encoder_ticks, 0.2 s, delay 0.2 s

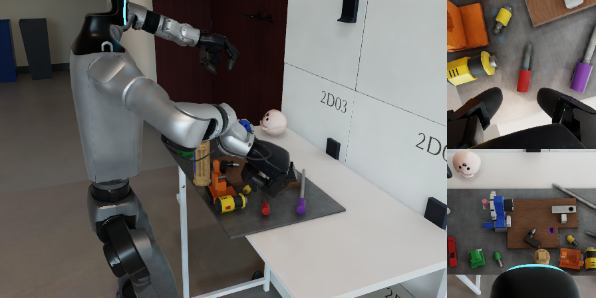R joints -41 -70 58 -20 43 68 -34, 292 -217 72, 4 28 -96, 96 -29 -4, 37, tips -16 62 128, -17 107 125, -50 44 58. L joints -110 84 -128 7 -56 -2 3, 357 221 236, 5 -59 -80, 99 -8 13, 35, tips 10 61 124, 12 104 130, 46 41 54. Camera -90 -920 514, 34 85 -40, 93 -37 1
1582,1257,2705,1821,2533,2818,1663,37,-16,62,128,-17,107,125,-50,44,58,799,3001,595,2128,1406,2028,2082,35,10,61,124,12,104,130,46,41,54

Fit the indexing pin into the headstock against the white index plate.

1724,1297,2630,1893,2574,2712,1537,46,-16,61,128,-17,108,125,-50,44,58,639,3055,552,1895,1604,2266,2137,40,10,61,124,12,103,130,46,41,54
